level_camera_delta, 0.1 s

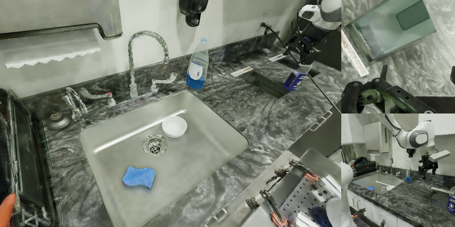R 545 310 671, -3 98 21, 10 21 -97, 88. Camera 492, 5 70 71, 100 -8 0

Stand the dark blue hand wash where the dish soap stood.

R583485550489516510499
